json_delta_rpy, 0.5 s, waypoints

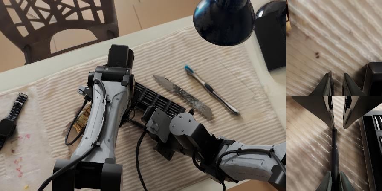R 322 -4 17, 60 51 -62, 65 -76 1, 11. L 390 46 21, 3 -1 -100, 64 -76 3, 17. Camera 159 71 824, 30 -11 -95, -35 -94 0

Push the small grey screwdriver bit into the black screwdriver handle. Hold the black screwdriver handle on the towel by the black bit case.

{"right": {"position": {"x": 0.7, "y": 0.9, "z": 0.9}, "rotation": {"roll": -0.3, "pitch": 0.6, "yaw": 0.1}, "grip": 0.00}, "left": {"position": {"x": 0.9, "y": 8.2, "z": 14.0}, "rotation": {"roll": 0.0, "pitch": 2.3, "yaw": -0.2}, "grip": 0.18}}
